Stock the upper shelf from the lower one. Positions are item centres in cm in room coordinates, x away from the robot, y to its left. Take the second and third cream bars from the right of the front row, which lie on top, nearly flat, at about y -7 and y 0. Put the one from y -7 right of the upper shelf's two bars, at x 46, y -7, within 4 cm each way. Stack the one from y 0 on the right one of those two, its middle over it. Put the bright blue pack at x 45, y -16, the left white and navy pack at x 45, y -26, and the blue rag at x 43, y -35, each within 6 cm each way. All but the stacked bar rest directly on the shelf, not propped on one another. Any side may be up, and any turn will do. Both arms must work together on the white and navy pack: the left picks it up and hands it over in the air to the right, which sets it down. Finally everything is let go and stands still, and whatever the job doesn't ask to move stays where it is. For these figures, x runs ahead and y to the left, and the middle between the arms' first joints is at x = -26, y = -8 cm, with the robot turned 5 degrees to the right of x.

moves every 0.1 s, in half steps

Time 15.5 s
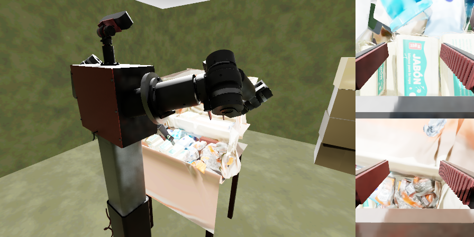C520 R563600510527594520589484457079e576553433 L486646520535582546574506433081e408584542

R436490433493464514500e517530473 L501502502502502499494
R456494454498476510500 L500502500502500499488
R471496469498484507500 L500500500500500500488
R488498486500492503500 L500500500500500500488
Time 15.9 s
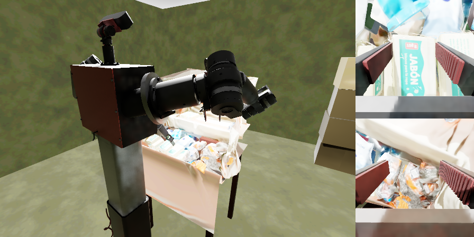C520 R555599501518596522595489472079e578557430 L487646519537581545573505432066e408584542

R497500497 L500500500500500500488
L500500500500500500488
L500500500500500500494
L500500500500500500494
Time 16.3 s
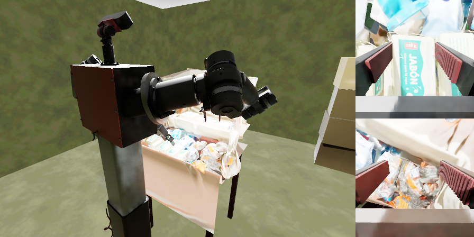C520 R555599501518596522596489473079e578557429 L487646519537581545573505432064e408584542

L500500500500500500494
L499492498500500500504
L499486498
L499462498
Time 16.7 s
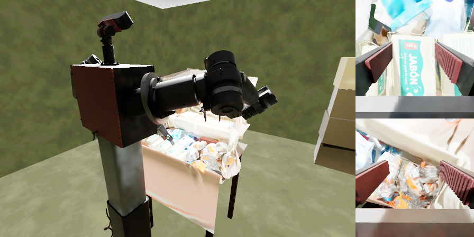C520 R555599501518596522596489473079e578557429 L485644520535581546574506432064e409583542

L500442500500500497500
L509418514502496493500
L515404527505494491500
L529398546508492485500e518488503
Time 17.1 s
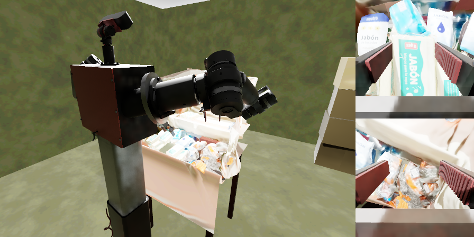C520 R555599501518596522596489473079e578557429 L488627524538578550576504435064e413580544

L537398560509492482500e515486508
L542404569508492485500
L549408577508496488500
L548420572506498492500
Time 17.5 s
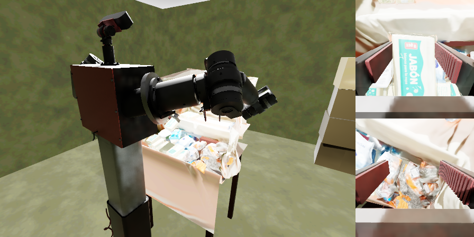C520 R555599501518596522596489473079e578557429 L497608537543571555578501437064e416575547

L543432563505498493500
L532454544503498495500e506486510
L520470530e501498502
L509488511
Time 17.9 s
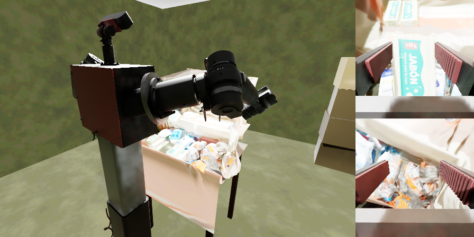C520 R555599501518596522596489473079e578557429 L502599547544569558579501439064e417571551

L503498500
L502498499
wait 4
L509500514498502501500
L518498527494502505500
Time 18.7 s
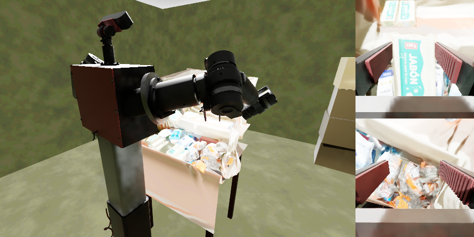C520 R555599501518596522596489473079e578557429 L504599547545570556578500437064e418570552

L536496556484502509500
L551494580476502512500
L562490599472500513500
L567490608470500514500
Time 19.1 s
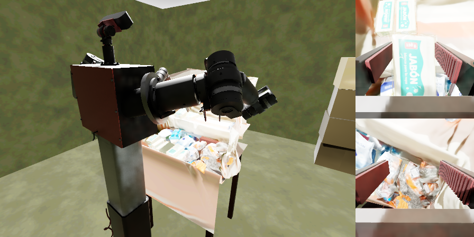C520 R555599501518596522596489473079e578557429 L515599564538583542576498435064e419562559

L569496610473500512500
L569504610476500512500
L565520605484498509500
L564530601491496502500
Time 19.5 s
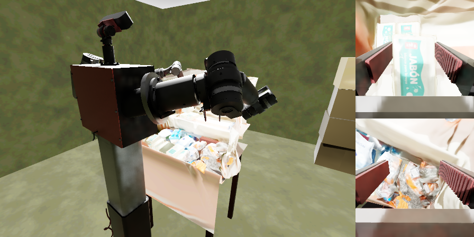C520 R555599501518596522596489473079e578557429 L529601587532590530576494435064e426549561

L554538580
L540546560
L524540532
L513532515
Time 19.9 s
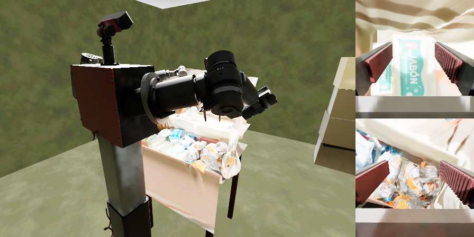C520 R555599501518596522596489473079e578557429 L537609598532590529577493436064e431546558

L504522505
L500512500
L500506500500500500514
L500504500500500500513
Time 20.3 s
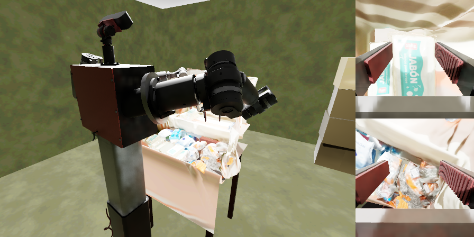C520 R555599501518596522596489473079e578557429 L537612599532590529577493436069e431546557

L500502500500500500511
hold
hold
hold
L496490495
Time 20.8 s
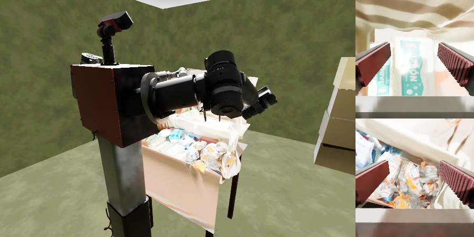C520 R555599501518596522596489473079e578557429 L537611598532590529577493436075e431546557

L495480491
L488468479
L480460467
L471464441504502502500
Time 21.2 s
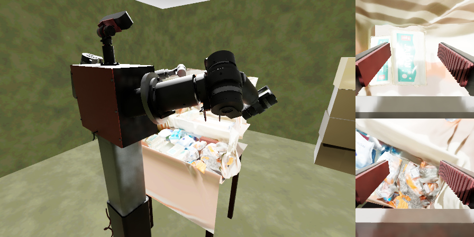C520 R555599501518596522596489473079e578557429 L535604592532590529577493436075e429547558

L464474423
L458492407504502502500
L455508397506502500500
L453516391507502502500
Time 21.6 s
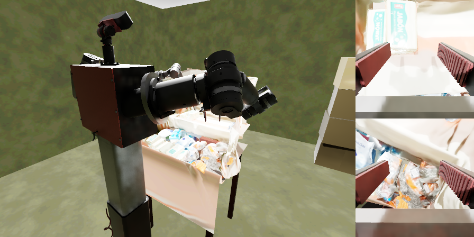C520 R555599501518596522596489473079e578557429 L526603572532589533577496436075e426554558

L453518385507502502500
L455518384507504502500
L456520383507504502500
L456530385507502502500
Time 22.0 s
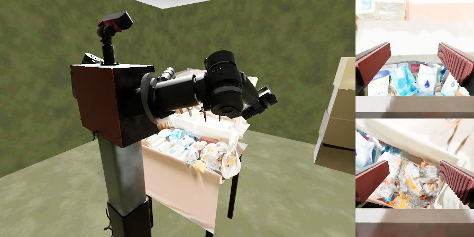C520 R555599501518596522596489473079e578557429 L516607549531588537577500436075e426563551

L456538388506504500500
L457550395506504500500e498552444
L458560400e495550441
L458570400504502502500
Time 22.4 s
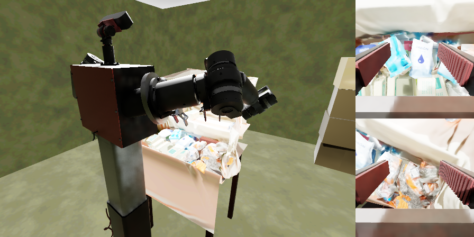C520 R555599501518596522596489473079e578557429 L507617528531586540577502436075e425572540

L459572404505502503500
L459572404504502502500
L459570404504502502500
L463562416e502516459
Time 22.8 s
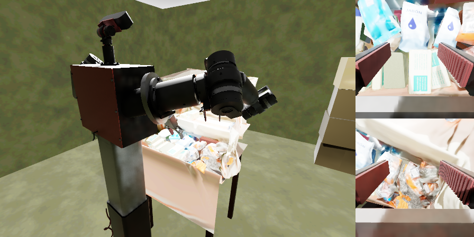C520 R555599501518596522596489473079e578557429 L500630510531585542576504435075e424580529

L469554426504502502500e507506468
L480536454
L486524468
L493510485
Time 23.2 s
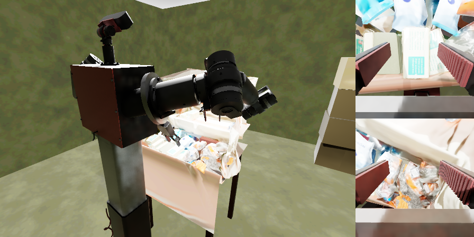C520 R555599501518596522596489473079e578557429 L495638500530584544576507435075e424581524

L499504496e505494503
L500500500e507492505
hold
hold
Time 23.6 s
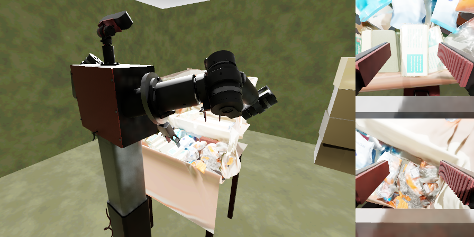C520 R555599501518596522596489473079e578557429 L495638499530585544576506435075e425581524

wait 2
L501508502
L501516504503500497500
L502528506
L502540509505500496500e497496515
